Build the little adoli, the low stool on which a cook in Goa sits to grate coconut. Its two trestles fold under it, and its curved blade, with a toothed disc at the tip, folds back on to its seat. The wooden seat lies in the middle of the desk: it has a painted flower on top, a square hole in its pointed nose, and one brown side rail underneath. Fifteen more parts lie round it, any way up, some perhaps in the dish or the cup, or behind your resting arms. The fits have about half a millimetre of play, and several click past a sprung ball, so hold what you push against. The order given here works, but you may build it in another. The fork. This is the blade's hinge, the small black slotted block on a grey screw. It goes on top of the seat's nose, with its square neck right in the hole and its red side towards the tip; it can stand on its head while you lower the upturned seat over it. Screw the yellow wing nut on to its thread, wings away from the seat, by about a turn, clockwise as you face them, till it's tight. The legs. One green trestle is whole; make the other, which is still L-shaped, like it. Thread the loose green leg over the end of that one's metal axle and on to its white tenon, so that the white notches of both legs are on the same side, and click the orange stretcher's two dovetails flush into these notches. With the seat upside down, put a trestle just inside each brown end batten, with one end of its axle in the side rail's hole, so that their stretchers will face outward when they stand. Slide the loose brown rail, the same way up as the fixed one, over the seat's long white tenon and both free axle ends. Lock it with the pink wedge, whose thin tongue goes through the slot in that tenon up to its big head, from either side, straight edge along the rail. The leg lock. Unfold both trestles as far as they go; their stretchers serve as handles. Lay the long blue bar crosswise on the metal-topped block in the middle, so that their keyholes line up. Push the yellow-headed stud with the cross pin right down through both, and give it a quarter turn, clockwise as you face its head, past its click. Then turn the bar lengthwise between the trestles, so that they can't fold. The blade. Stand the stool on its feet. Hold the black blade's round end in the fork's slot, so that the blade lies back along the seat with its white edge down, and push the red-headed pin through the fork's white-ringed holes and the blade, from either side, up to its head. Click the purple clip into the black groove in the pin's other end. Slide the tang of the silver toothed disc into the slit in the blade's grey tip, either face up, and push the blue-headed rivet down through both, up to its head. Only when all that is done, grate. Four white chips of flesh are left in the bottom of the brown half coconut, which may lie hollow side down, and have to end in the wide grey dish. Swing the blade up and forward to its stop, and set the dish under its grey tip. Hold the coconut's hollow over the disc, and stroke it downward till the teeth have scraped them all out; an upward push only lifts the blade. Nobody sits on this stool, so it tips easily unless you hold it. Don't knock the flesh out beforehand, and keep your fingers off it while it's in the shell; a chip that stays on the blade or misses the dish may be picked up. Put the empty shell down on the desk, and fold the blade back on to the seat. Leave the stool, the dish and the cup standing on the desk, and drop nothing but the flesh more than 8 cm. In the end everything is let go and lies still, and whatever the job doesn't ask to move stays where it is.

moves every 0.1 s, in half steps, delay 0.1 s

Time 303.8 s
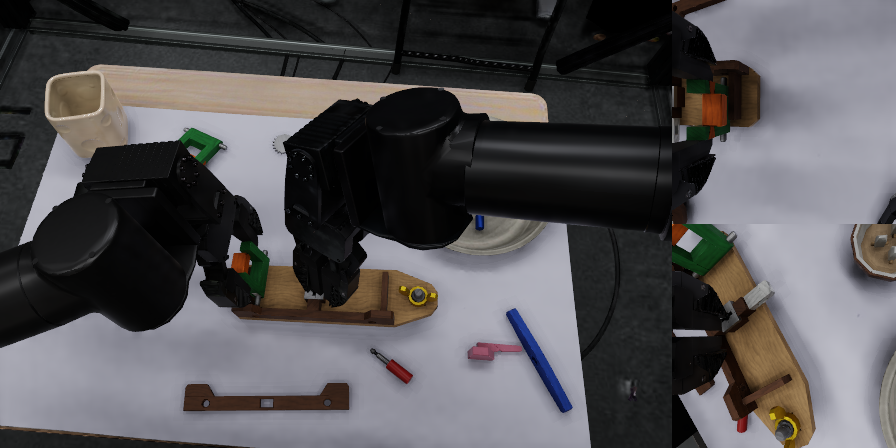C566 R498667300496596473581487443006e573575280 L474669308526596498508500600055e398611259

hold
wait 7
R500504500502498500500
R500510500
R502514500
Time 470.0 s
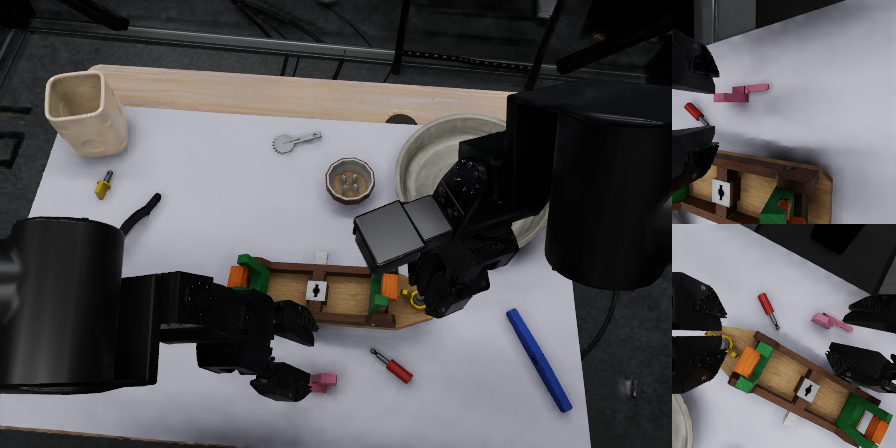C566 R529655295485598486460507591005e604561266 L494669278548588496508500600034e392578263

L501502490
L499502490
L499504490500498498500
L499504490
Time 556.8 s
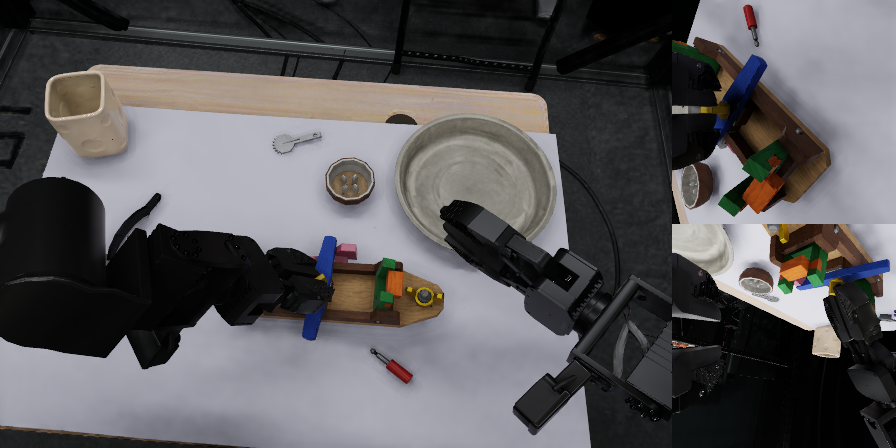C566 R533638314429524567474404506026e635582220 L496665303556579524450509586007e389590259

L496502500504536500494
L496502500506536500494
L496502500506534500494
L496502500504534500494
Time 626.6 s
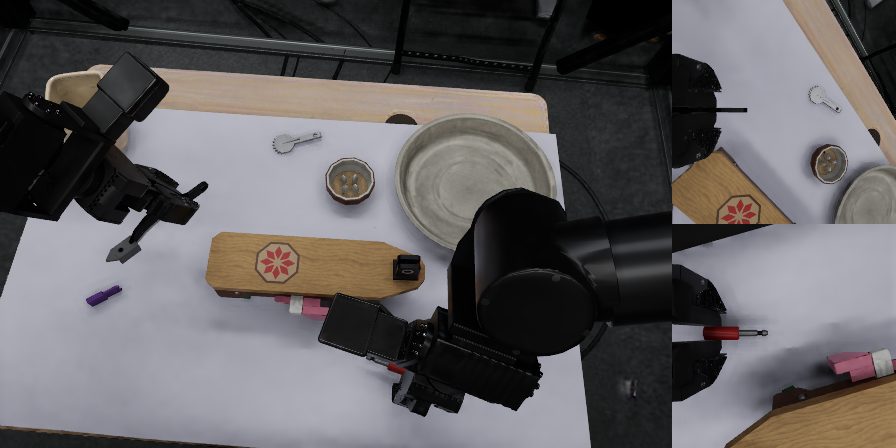C566 R525675277490599512532492594014e596571272 L453655326530591528571498429005e385582254

R496496500504490498490 L526490493502510500496
R496496500504488498490 L528492491502510500496
R498496502504488500490 L528492493502510500496
R498496502502490500490 L528492493500510500496
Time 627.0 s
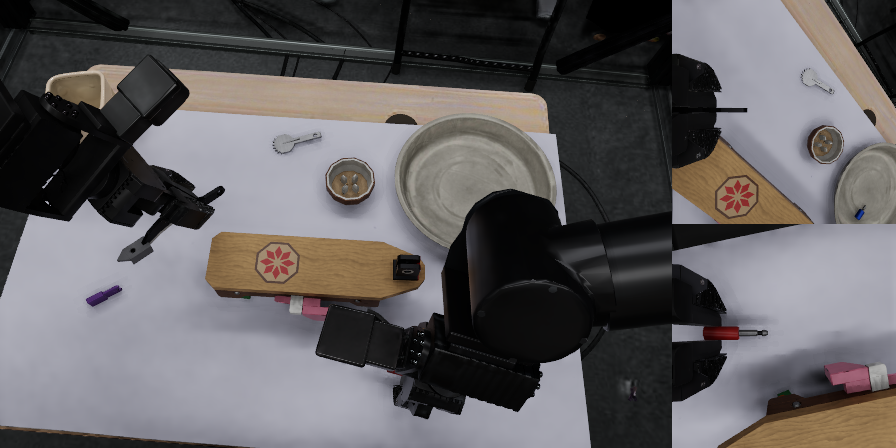C566 R524675277489598514524489596014e595570273 L459653324533591526565498424005e386582256

R498496502502490498490 L528490493500512498496
R496494504504490498490 L524492495502510498496
R496494502504490500490 L522494497502508500496
R498496502502488500490 L528494495502510500496
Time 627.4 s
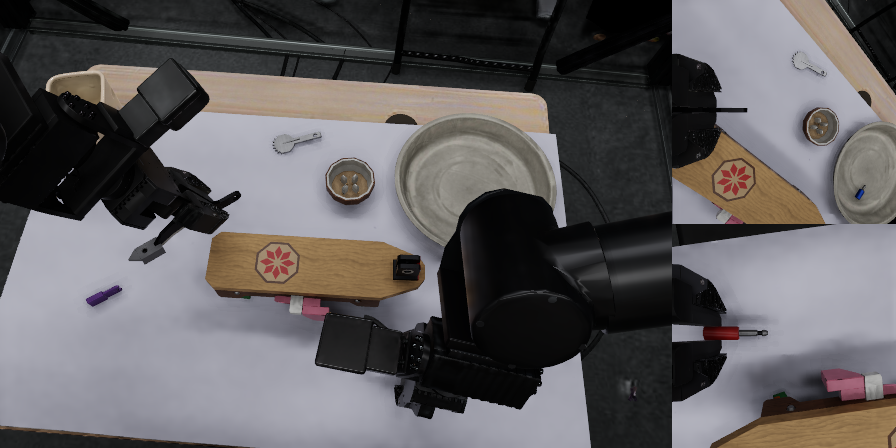C566 R524675277490598514519488598014e595570273 L464652323535591524560498420005e388581258

R498496502502488500490 L530492494502512500496
R498496502504490500490 L528494491500510500496
R498496500504490498490 L528494493500510498496
R498496500502490498490 L528494491500510498496
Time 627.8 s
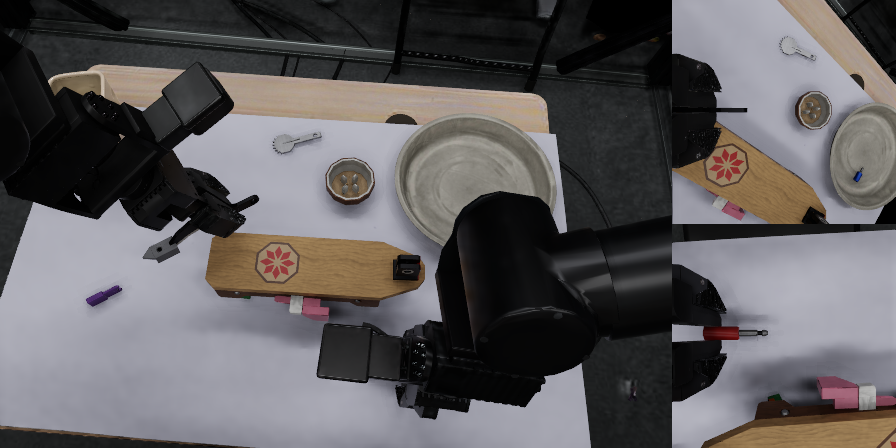C566 R525675277489598515511486598014e595570273 L470651321537591522554498416005e390581261

R496494502502488500490 L526494493502510500496
R496494504502490500490 L524494495502510500496
R498496502504492500490 L522496495500510500496
R498496502504490500490 L524496493500510498496
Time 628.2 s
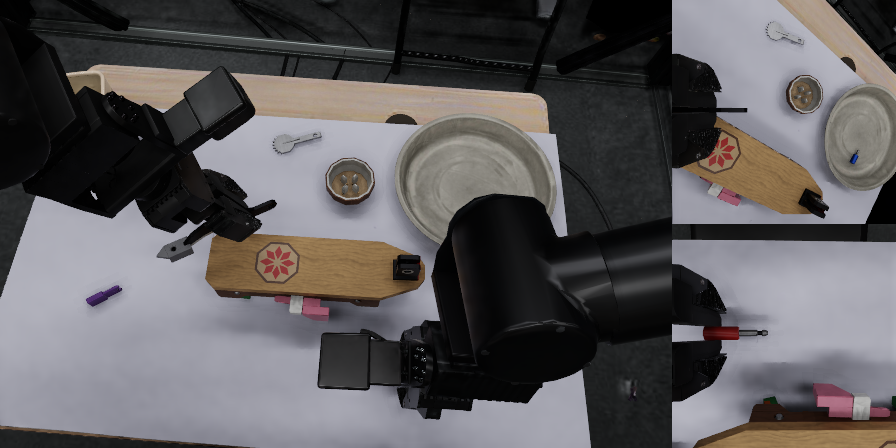C566 R524674277489598515505485599014e594569273 L475650319539590519547499412005e392581263

R498496500502488498490 L528496491500510498496
R498496502502490498490 L528496491502510500496
R496494502504488500490e500506500 L530496492502510500496
R498494502504488500490 L528496491500510500496
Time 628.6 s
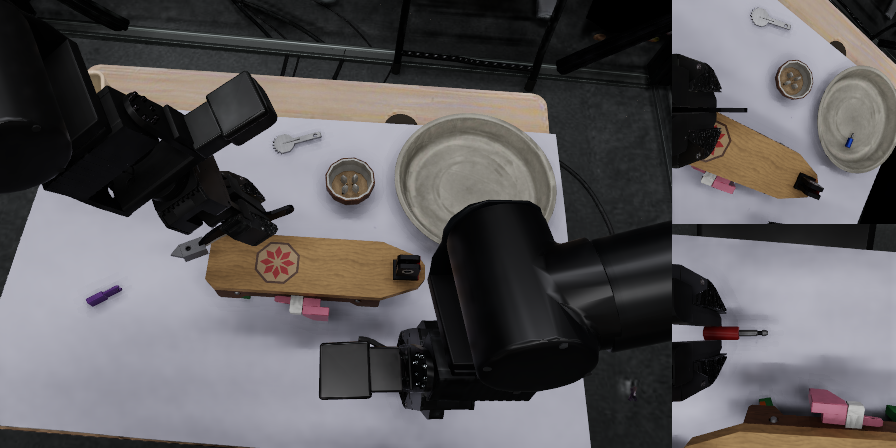C566 R524674278488598516497484599014e594569273 L481649318540590517541499409005e394581265

R496496498502490500490 L526496491500510500496
R496498500502492498490 L520498495500508500496
R498498500502490498490 L522498493500510500496e510486508
R498496502502488500490 L526498493500510500496e511486511
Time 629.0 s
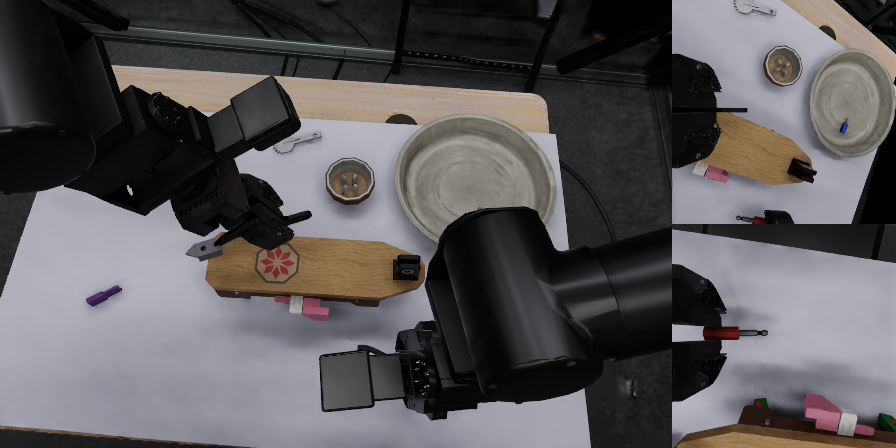C566 R524674277488598517490482598014e594569273 L486648316542590514535499406005e397580268

R498496502502490500490 L526496493502510500496
R498496502504490498490 L528496493502510498496
R498496502504488498490 L528496491500512498496
R498496500502488500490 L528496491500512500496
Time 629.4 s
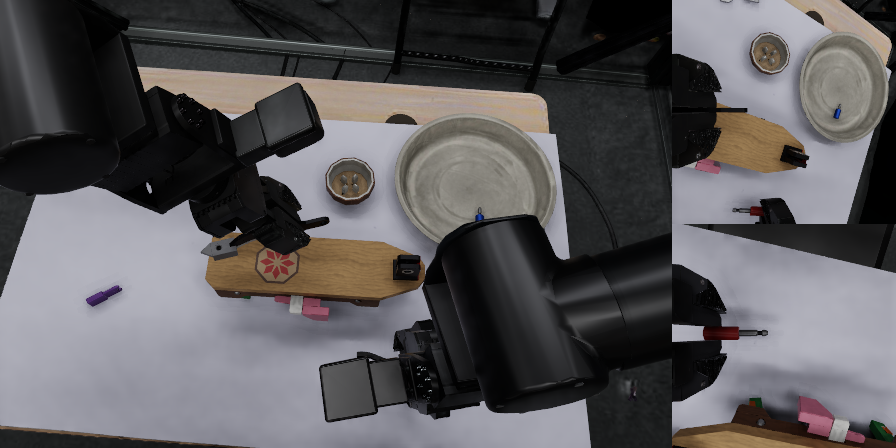C566 R524673278487598517482480596014e594569273 L492648314543590511526499403005e400578271

R500496500502490500490 L528496493502510500496
R500496500502492498490 L522498495500508498496
R498496500502492498490 L524498493500508498496
R498496502504490498490 L526498493502510500496
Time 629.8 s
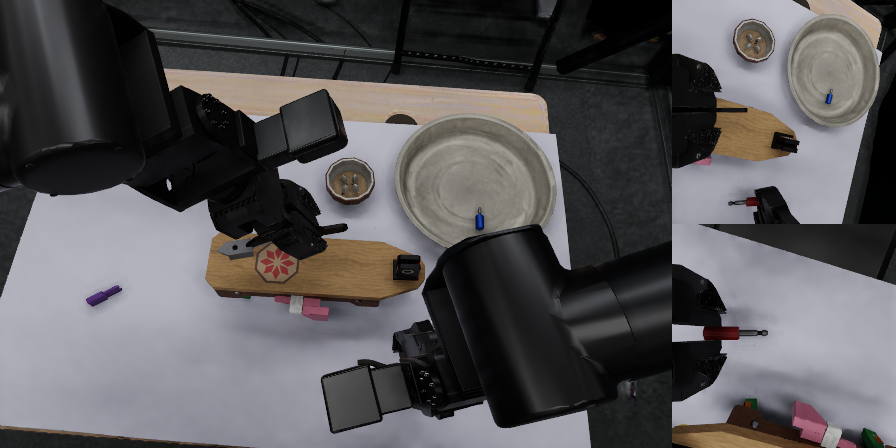C566 R524673278487598518476480595014e594568273 L497647312544589508520499402005e403578273

R498496500504488500490 L528496493502510500496
R500498500502488500490 L528496493500510498496
R500498500502490498490 L528496493500510498496
R500496500502490498490e492482500 L528498493500510500496
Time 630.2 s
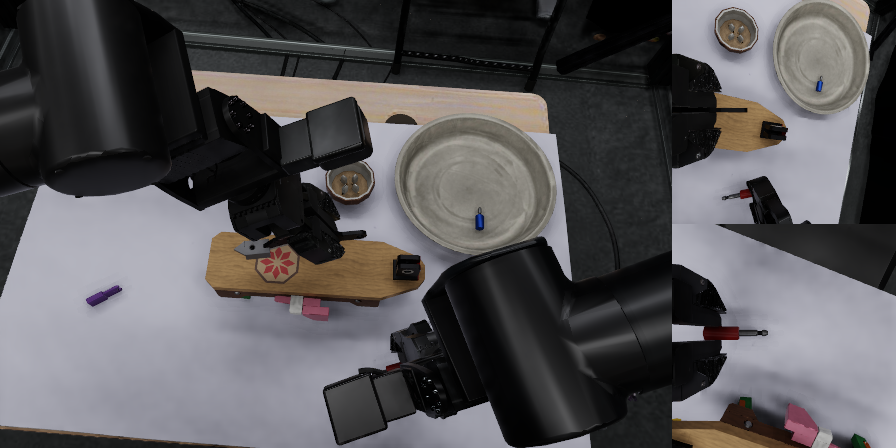C566 R524673278486597518470478593014e594566273 L502646310545589506513500401005e406577275

R498496500502488498490 L530496492500510500496
R500496502504490498490 L524498495500508498496
R498498500502490498490 L522498495502508498496
R498498500502488498490 L524498495502510500496
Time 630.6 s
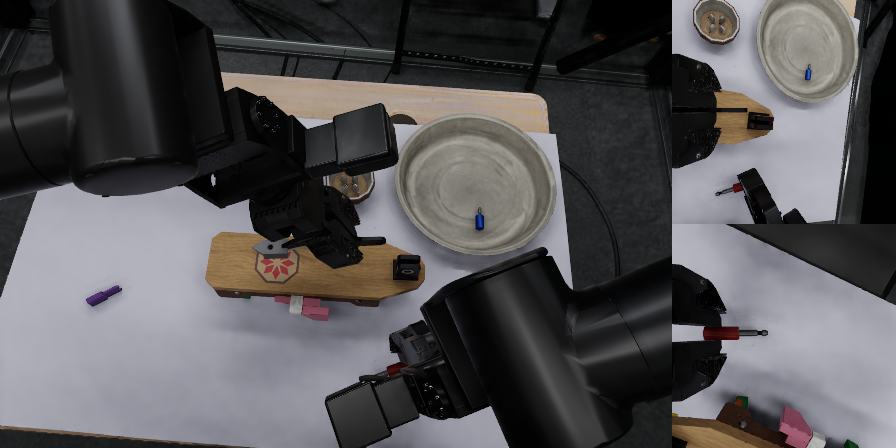C566 R524672278486597519463477590014e593564273 L507646309545589503507500400005e409577278

R498496500504488498490 L530496492500512500496
R500496498502488498490 L528496493500510500496
R498496500502486498490 L526496495500510498496
R500496502502488498490 L524496495500510498496
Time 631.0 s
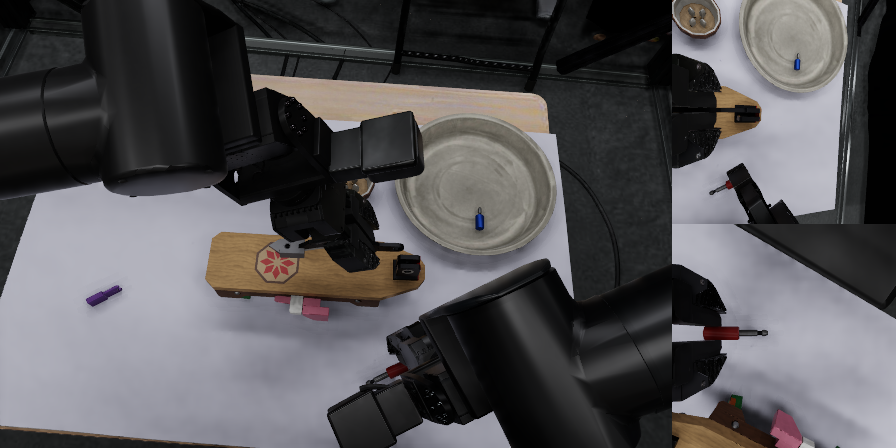C566 R524672278486597519455477586014e593562272 L513645307546589499499500400005e413576280

R500498498502490498490 L520498497502508500496
R498498500504488498490 L512506497
R498496500502484498490 L506514500
R500496500502482496490 L502518500
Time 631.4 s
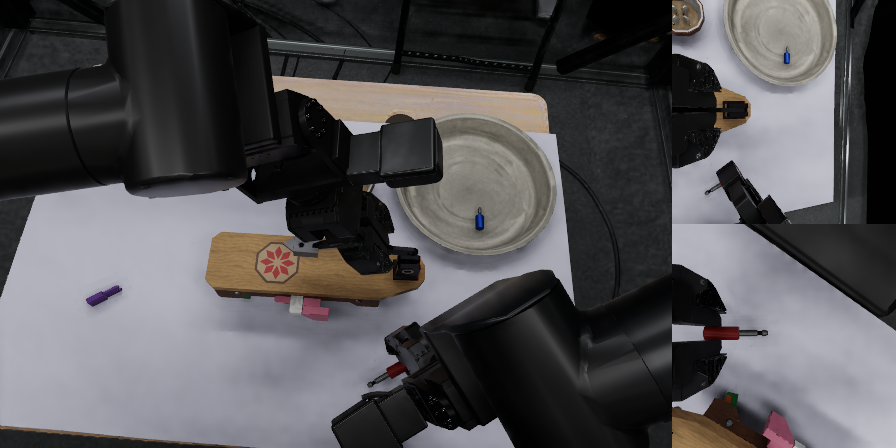C566 R524672278486597520448476582014e592559272 L516645306546589498494501400005e416576281

R502496500504484496490 L502518500
R500498498502486496490 L502516500
R500498498502492498490 L502510500
R498496502504482496490 L502504500
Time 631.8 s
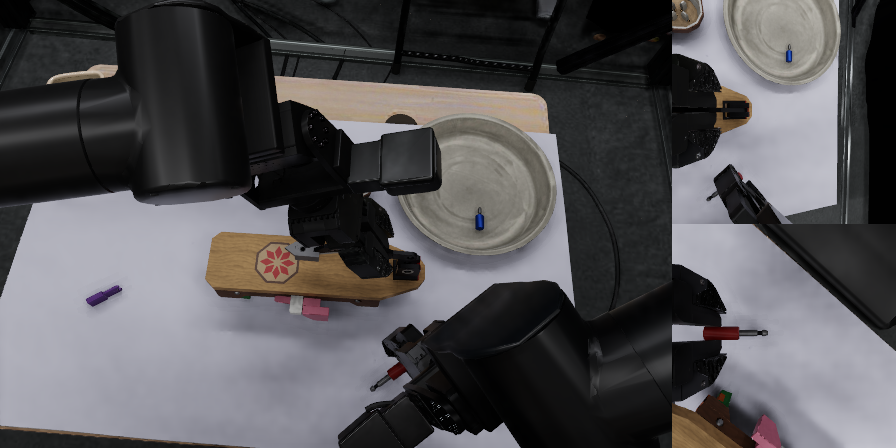C566 R524671278486597520440476576014e591555271 L516648306546589498494501400005e416577281

R498494502506466494490
R502492500506462492490
R508494500506464490490
R506494502508462492490
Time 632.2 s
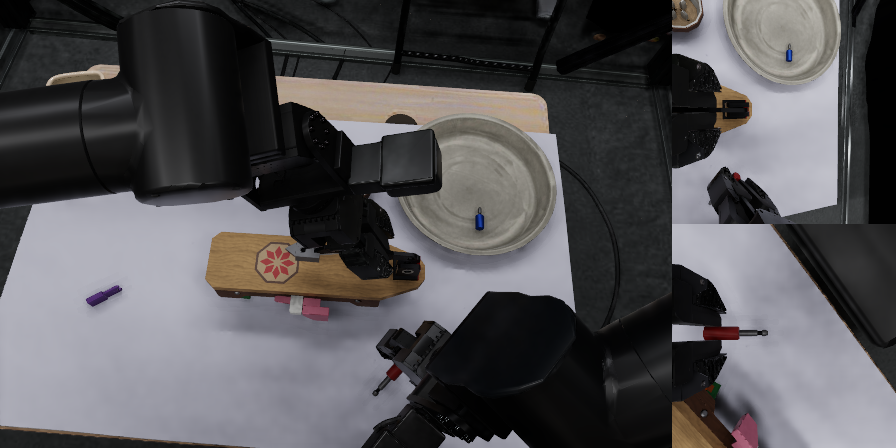C566 R523670279485597520423475559014e588548270 L516649306546589498494501400005e416577281

R506494500508462492490
R506494500506464490490
R504494502506464490490
R504494506508462492490e491476488
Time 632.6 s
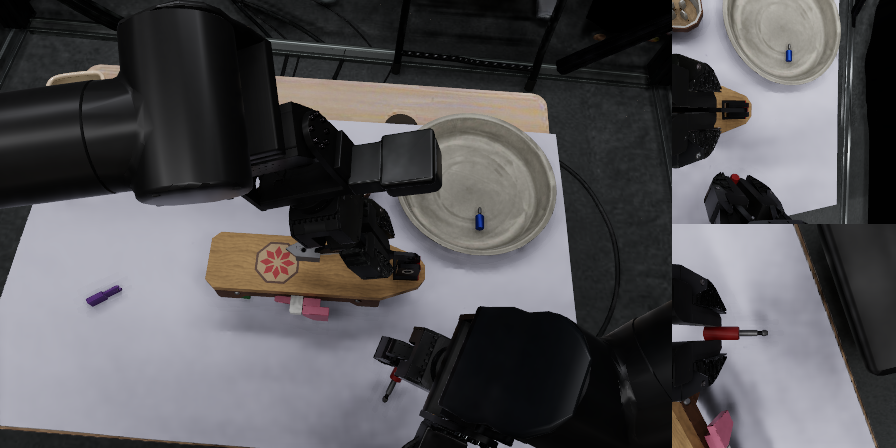C566 R523669279484596521409477534014e584540267 L516649306546589498494501400005e416577281

R506494504508462492490e497480488
R506496502506466490490
R504494504509464488490
R502492506508464490490e492484492
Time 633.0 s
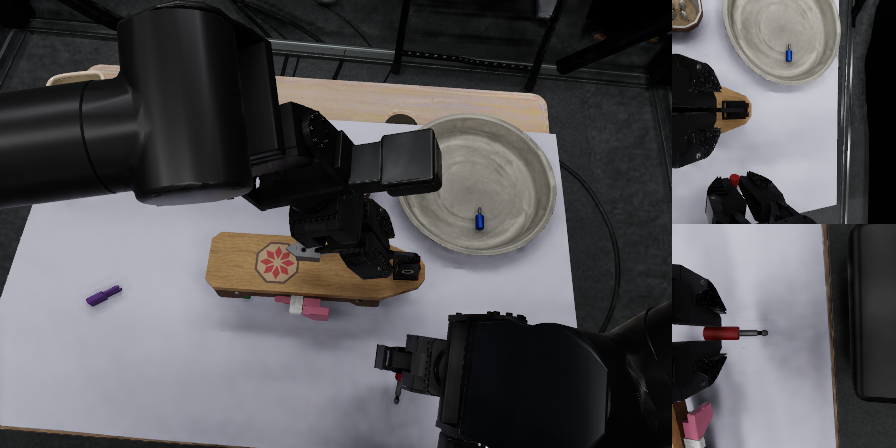C566 R523668279483596522402481507014e581535265 L517649306546589498494501400005e416577281

R502492506508464490490e504492492
R502494504508464490490
R502494504510464491490
R502492504510464491490e504496494
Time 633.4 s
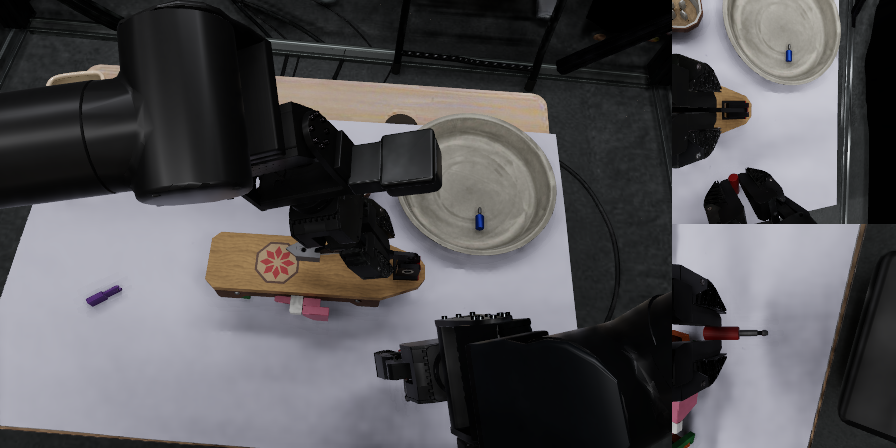C566 R523667280484596524403489479014e579532263 L517649306546589498494501400005e416577281

R502492504508464490490e516504497
R498496502504480494490
hold
hold
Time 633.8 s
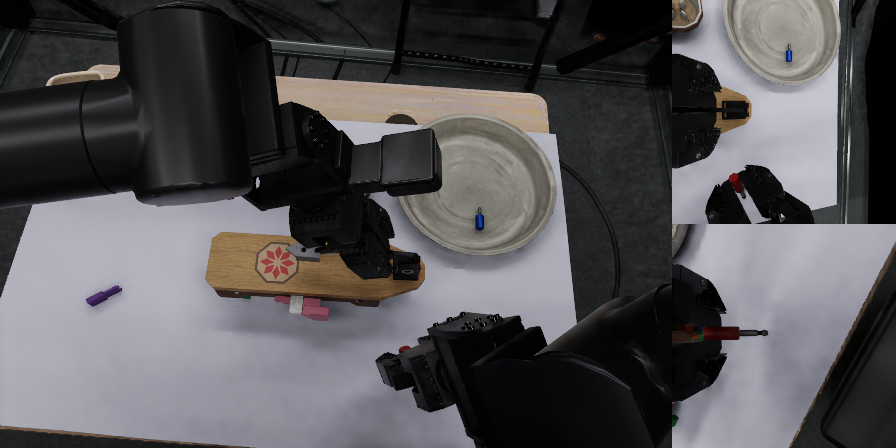C566 R523666280484596525408495461014e579531262 L517649306546589498494501400005e416577281

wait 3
R500496502504484496490
R500494504506468494490
R502494504506464490490e512500497
R504494506508466490490e522510501
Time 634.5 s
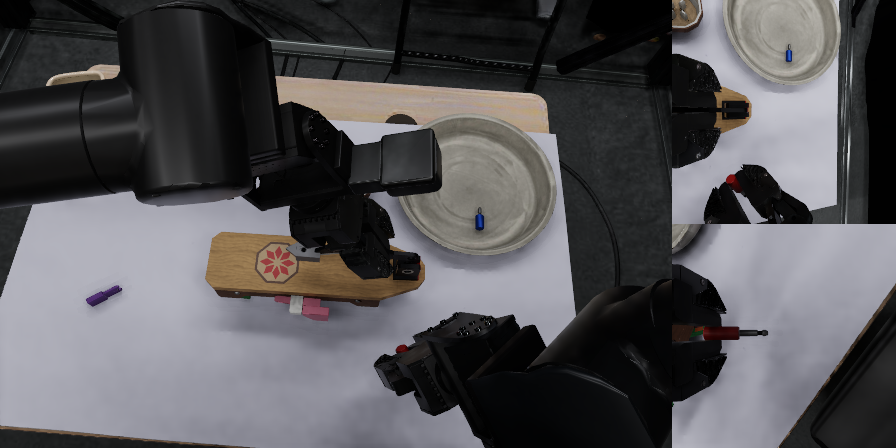C566 R523665281483595526415500447014e577529261 L517649306546589498494501400005e416577281

R496496502508466492490
R500496500508464490490
R500494502508464490490e510504499
R502494504510466491490e522510501
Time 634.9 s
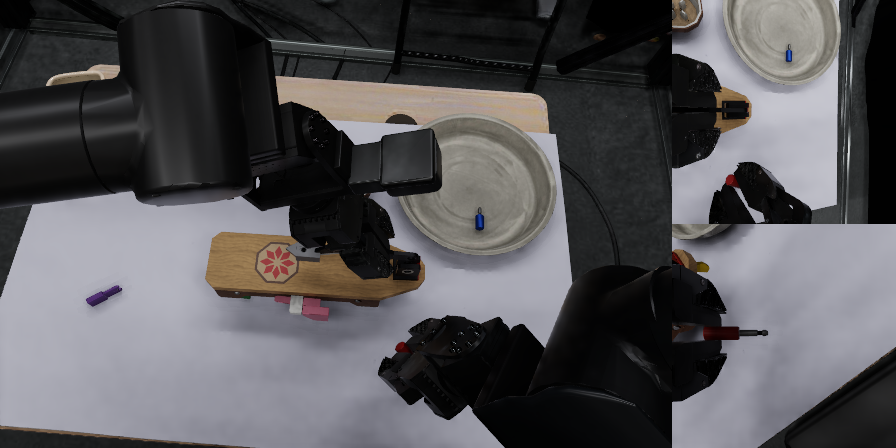C566 R523664281483594528433510426014e578529261 L517649306546589498494501400005e416577281

R496496502510466493490
R498496500510464491490
R500494498508464490490e510504501
R502494498510464491490e520510501
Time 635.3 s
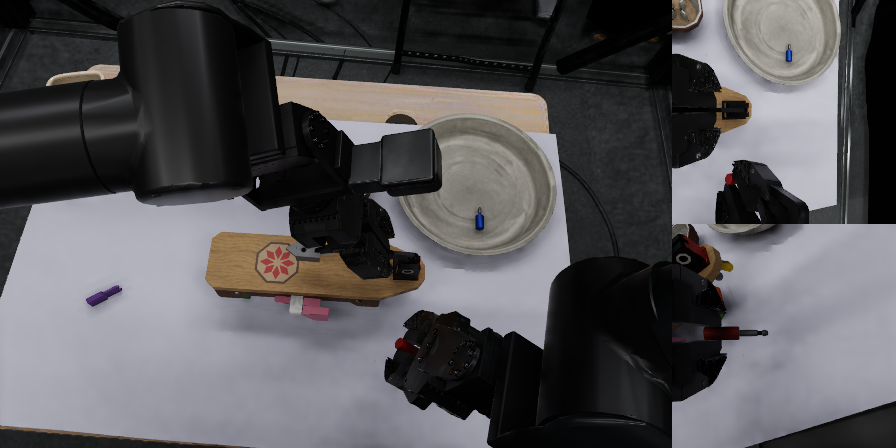C566 R523662282481593531459521412013e579529260 L517649306546589498494501400005e416577281

R498496500510466493490
R498496496508466490490
R500496498510464491490
R500494500510464491490e518508501
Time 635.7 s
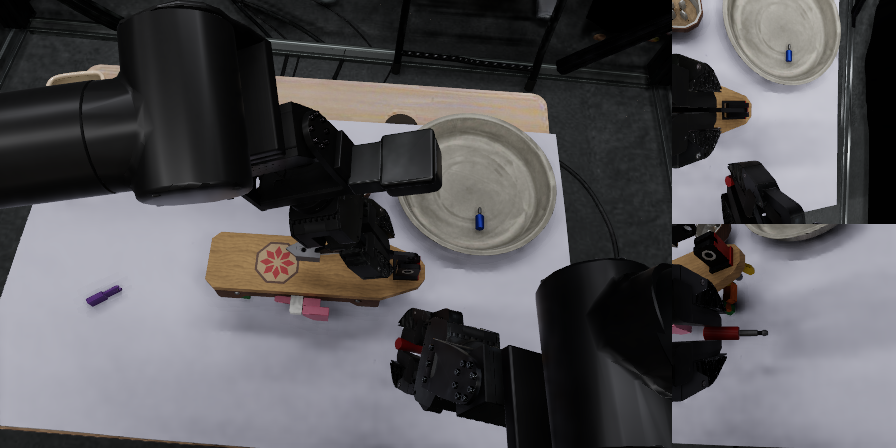C566 R522661283478592534481530406014e580529260 L517649306546589498494501400005e416577281

R504496496510466491490e526514503
R498496496510464493490
R500498494508464490490
R502496498510466491490
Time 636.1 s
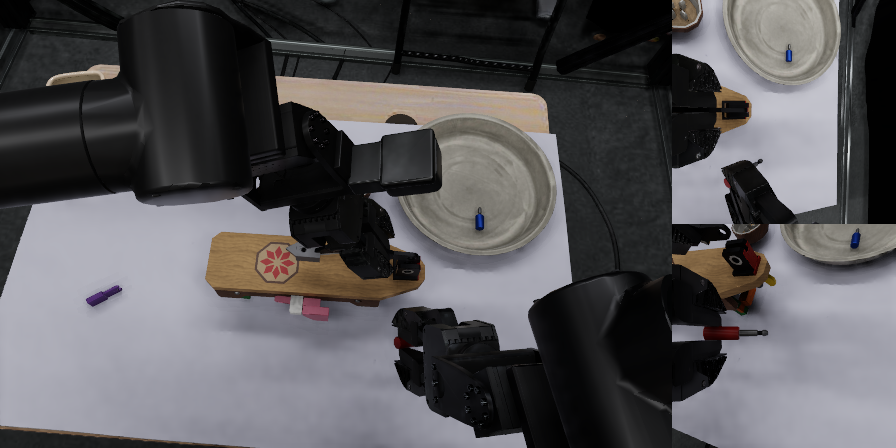C566 R522660283475590535512539409014e583530260 L517649306546589498494501400005e416577281

R504496498510466491490e516504499
R506498498510466491490e522508499
R500496498510466493490
R502498494510464493490
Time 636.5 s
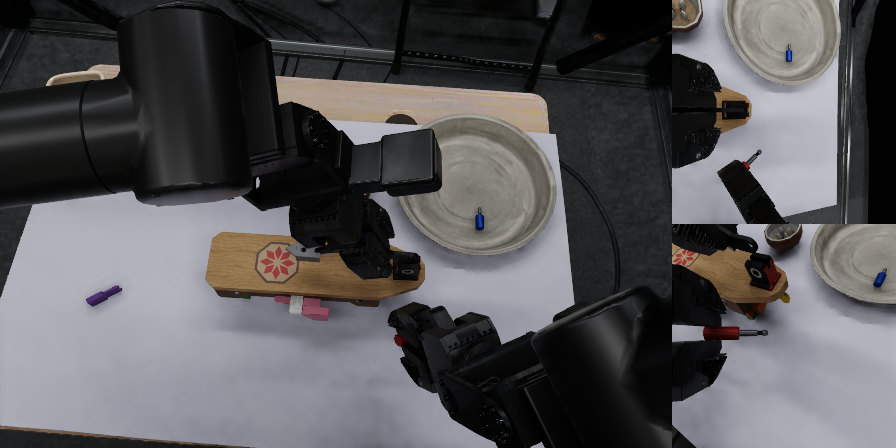C566 R522659284471589536534545417013e584529259 L517649306546589498494501400005e416577281

R504496498512464493490
R506498498510466493490
R506498498510466493490e513496489
R506498498512466493490e511494489
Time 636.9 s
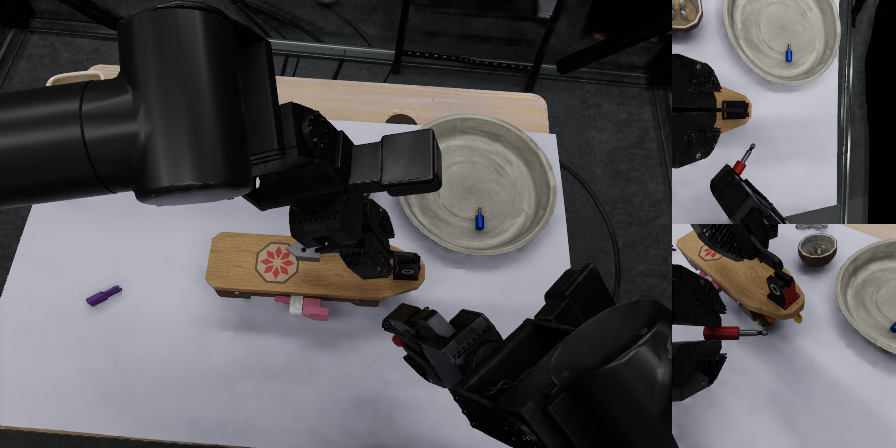C566 R521657284465586536559550437014e585527256 L517649306546589498494501400005e416577281

R506496498512468493490
R506498498510468493490
R506498498510466493490
R508498502510466493490
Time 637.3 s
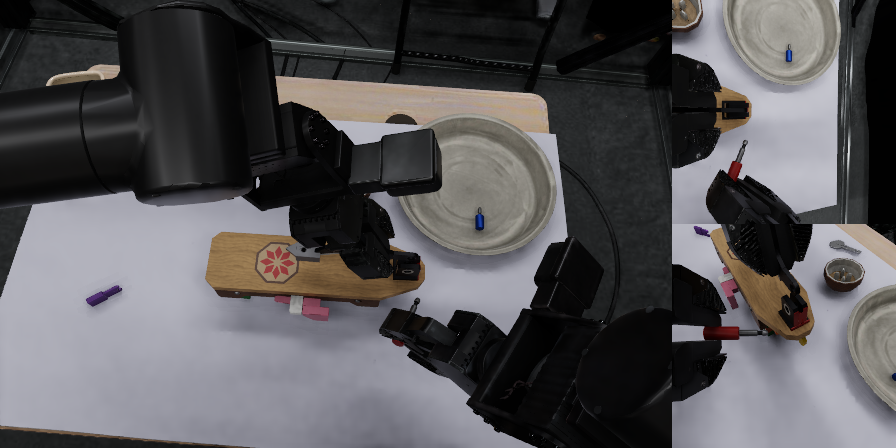C566 R520656284460585534573552457014e585525255 L517649306546589498494501400005e416577281

R508496504512466493490e499490488
R510496504512468493490e497490490
R508498504512470493490
R505500510512472493490
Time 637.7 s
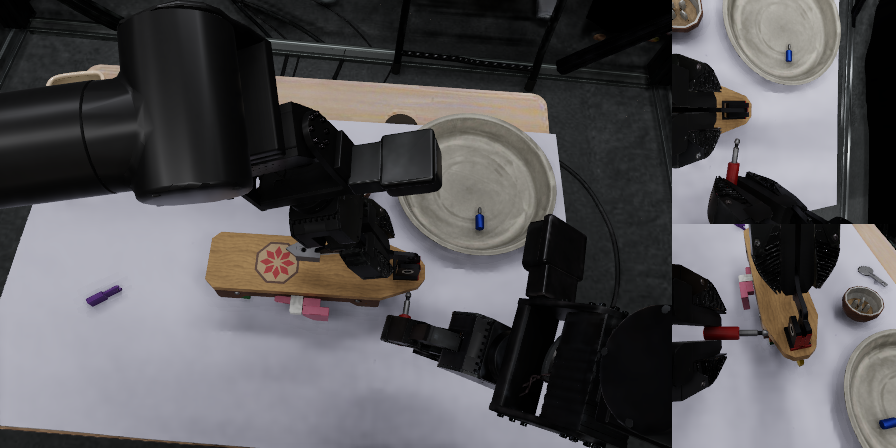C566 R521655284455584531584551482014e583523252 L517649306546589498494501400005e416577281

R505502510506484496490
R505504510
R504504508
R502506506
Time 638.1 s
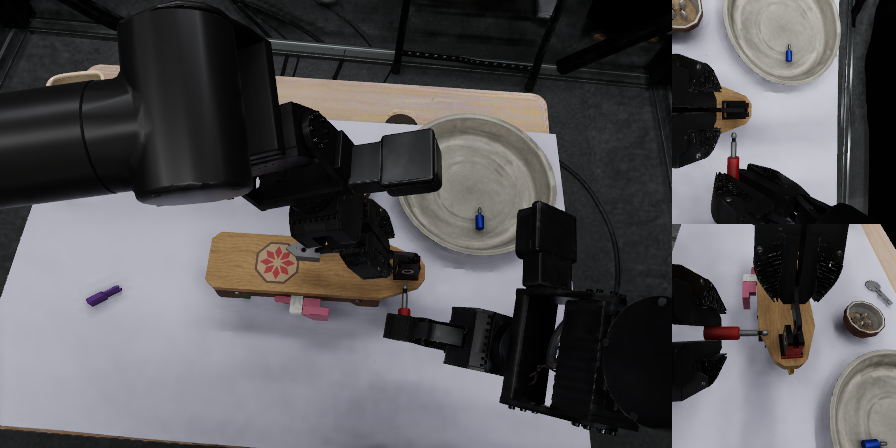C566 R521655286454584530586550493014e580522252 L517649306546589498494501400005e416577281

R502506506
R502506506
R502506506500498500490
R502506506
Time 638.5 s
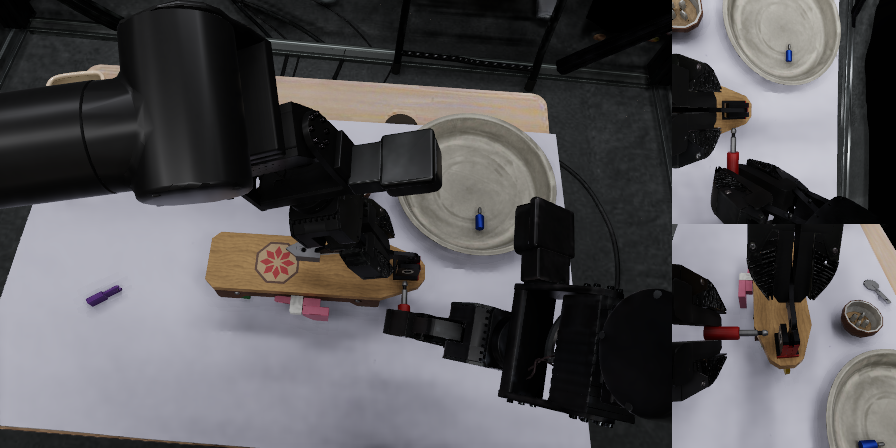C566 R521656287454584529586550493014e580522253 L517649306546589498494501400005e416577281

R502506506
R502506506
R502504502
hold
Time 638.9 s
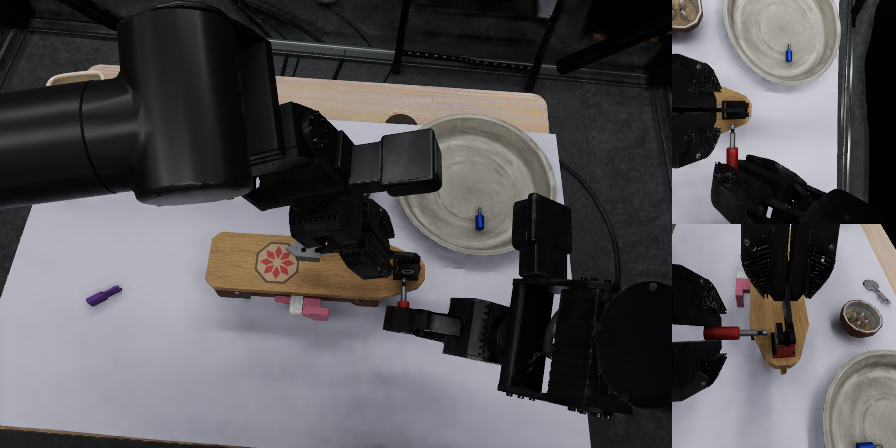C566 R521657288454584529586550494014e579523254 L517649306546589498494501400005e416577281

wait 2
L498504500498500502496
L498508500498502504496
L498510500500502506496
L498506500
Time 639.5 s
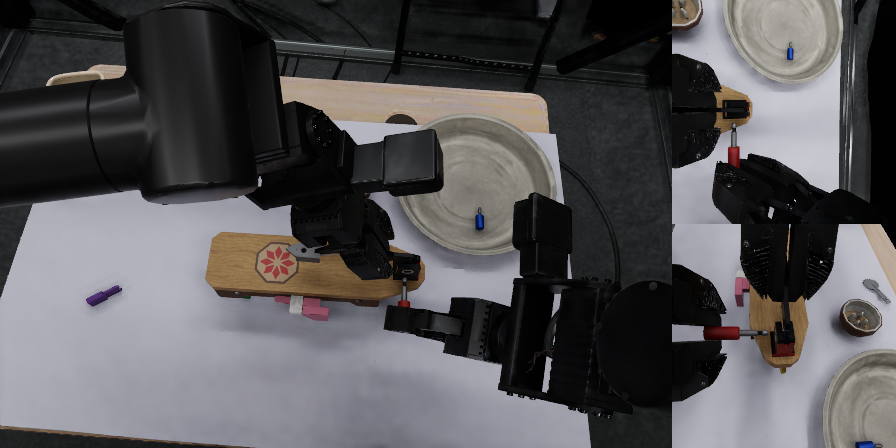C566 R521657288454584529586550494014e579523254 L516650306544590497493500400005e417577282

hold
hold
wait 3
L500500502500498502496
L500500502502498504496
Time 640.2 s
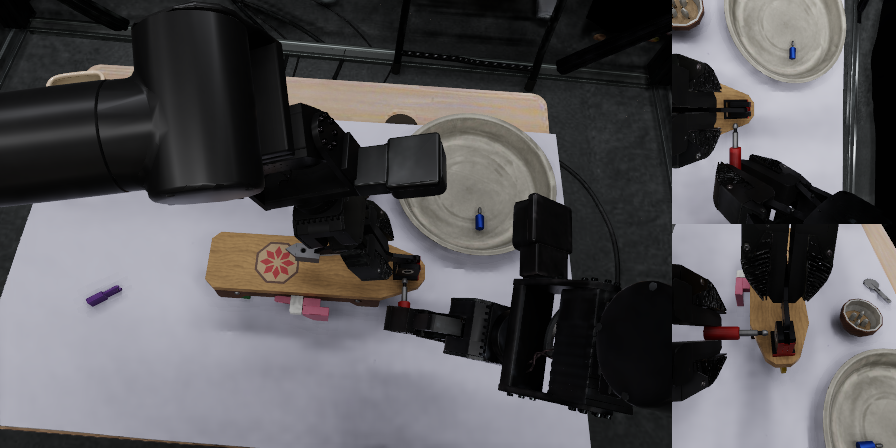C566 R522657288454584529586550494014e579523254 L516650306543590497493500400005e418577282

hold
hold
hold
hold
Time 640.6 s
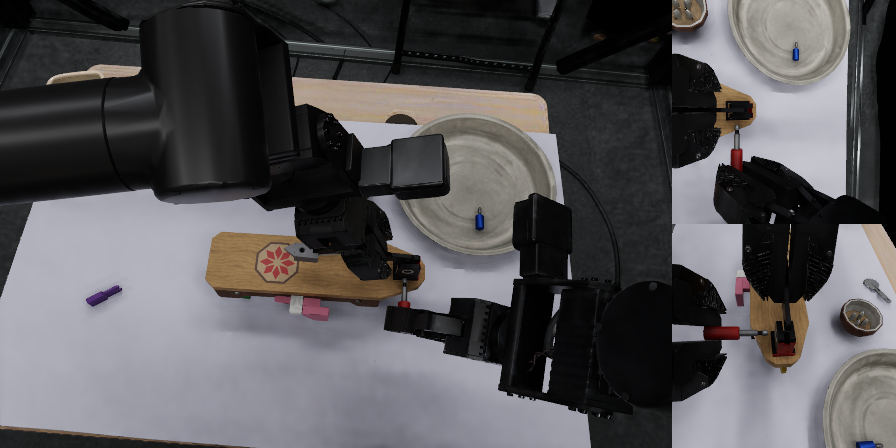C566 R522657288454584529586550494014e579523254 L516650306541591498494500400005e419577282

hold
hold
L502498498
L504496498500500496496
L502498498
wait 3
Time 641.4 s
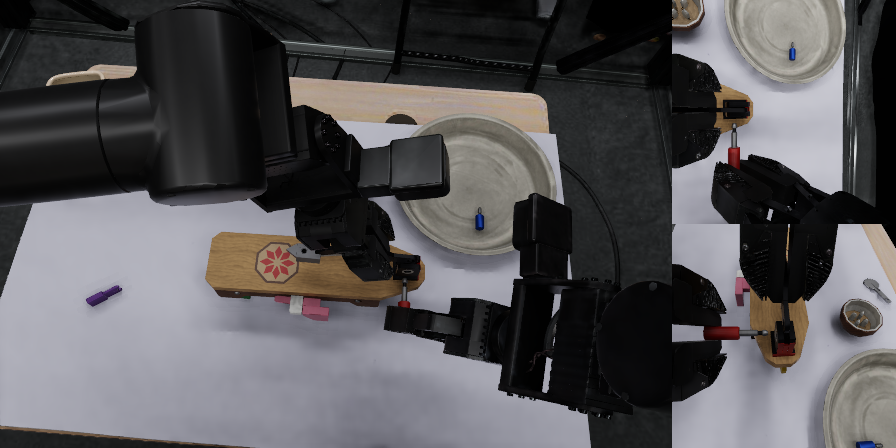C566 R522657288454584529586550494014e579523254 L517650306543590498494501400005e418577282

hold
hold
hold
hold
L498502502500500502496
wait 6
L500502500
L500502500
L500504500
L502504500
L502506500
L502508500
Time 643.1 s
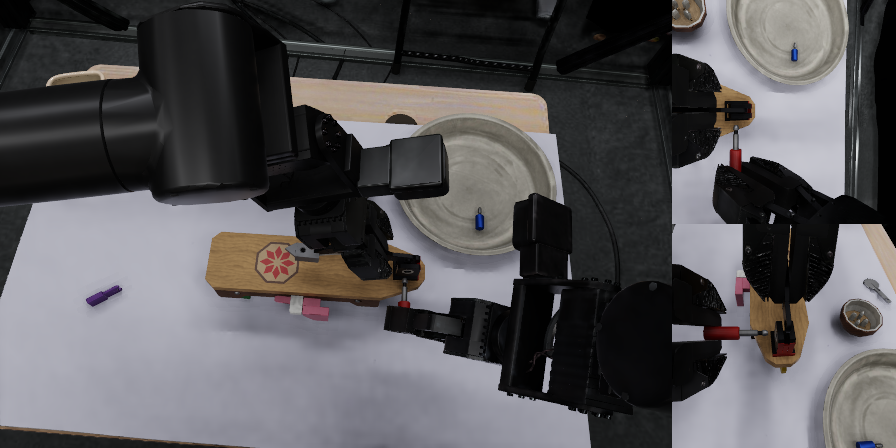C566 R522657288454584529586550494014e579523254 L516651306542591498494501400005e418577282

L500510498
L500500500
L500500500
hold
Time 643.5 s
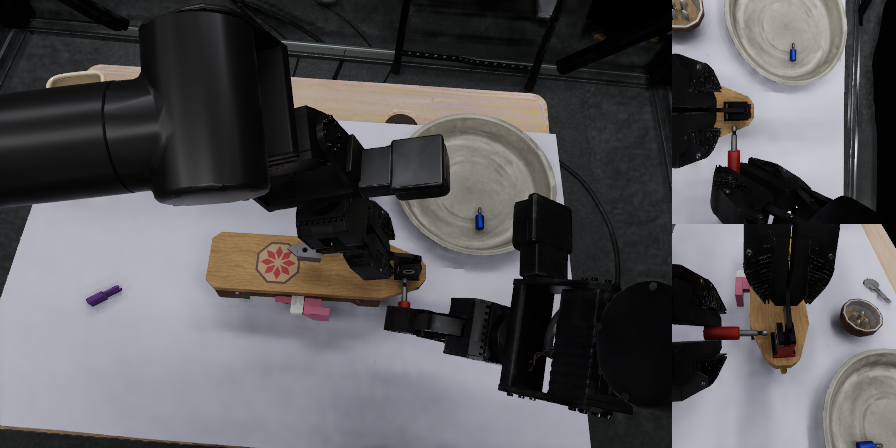C566 R522657288454584529586550494014e579523254 L517651307543590498494501400005e419577282

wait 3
L500498498
L500492498
L500492500
L502494500
